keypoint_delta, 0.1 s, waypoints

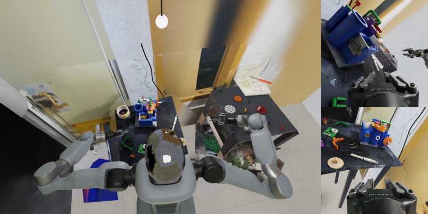R 338 1065 582, -74 55 39, 20 -38 90, 27. L -237 1128 524, 93 21 31, 35 -79 -50, 23. Camera 1247, -2 84 54, 100 2 0

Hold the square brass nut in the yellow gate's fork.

R461508544518526464495528457 L496482488499541459501522468
